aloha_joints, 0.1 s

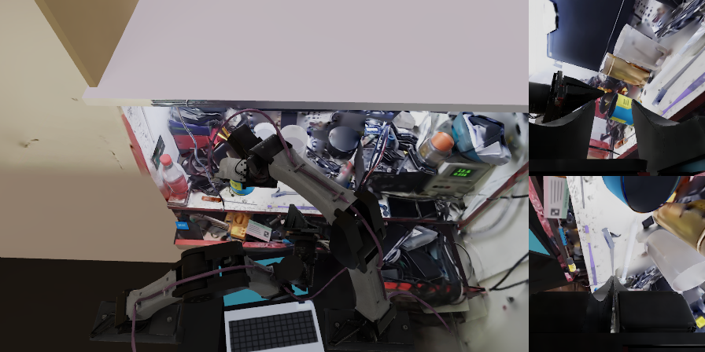R joints 44 120 112 -64 9 -49, 364 -35 300, 33 10 -94, 94 0 33, 0. L joints -77 139 73 86 -68 86, 272 -115 288, 98 -14 13, 6 -41 -91, 47. Camera -97 -42 1051, 54 3 -84, 3 -100 -1
[-1.346, 2.419, 1.281, 1.499, -1.182, 1.500, 0.54, 0.766, 2.089, 1.960, -1.125, 0.158, -0.852, 0.00]

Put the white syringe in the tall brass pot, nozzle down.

[-1.335, 2.500, 1.462, 1.470, -1.111, 1.658, 0.53, 0.765, 2.101, 1.973, -1.138, 0.157, -0.851, 0.00]
